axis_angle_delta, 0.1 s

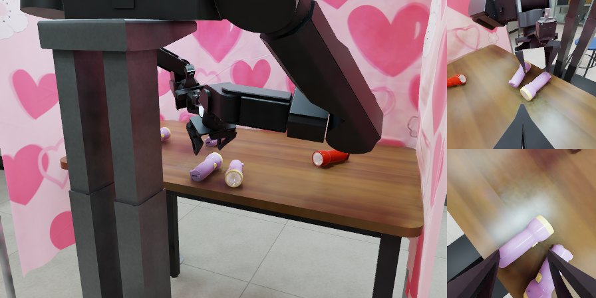R 282 34 78, 32 34 -88, 79 -61 5, 65. L 406 116 143, -59 -72 -37, -73 67 -15, 0. Camera -569 -399 377, 87 40 -30, 42 -91 0

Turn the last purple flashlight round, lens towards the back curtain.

right position: 0.6 -1.1 0.8; rotation: -0.28 -0.34 0.90 17.7; gripper: 6.7
left position: 0.4 -0.3 -0.3; rotation: 0.42 0.63 0.66 1.5
